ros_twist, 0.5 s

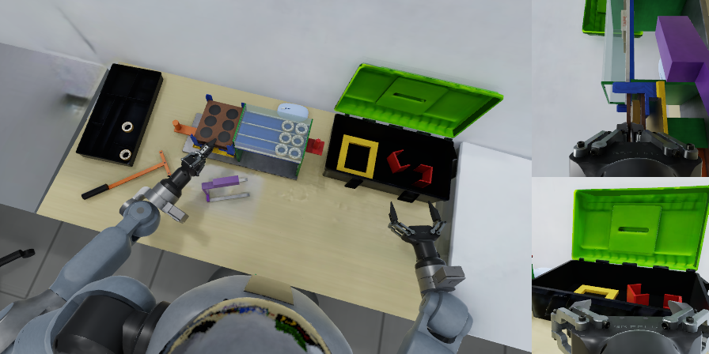R 419 -331 117, 93 27 -26, 28 -96 0, 103. L 448 250 130, 91 -41 2, 2 0 -100, 6. Camera 124 8 948, 30 8 -95, 25 -97 0

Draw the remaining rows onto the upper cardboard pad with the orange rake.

right_twist: {linear: {x: 0.000, y: 0.000, z: 0.000}, angular: {x: 0.00, y: 0.00, z: 0.00}}
right_gripper: {position: 0.103}
left_twist: {linear: {x: -0.040, y: 0.018, z: 0.000}, angular: {x: 0.00, y: 0.00, z: 0.00}}
left_gripper: {position: 0.012}
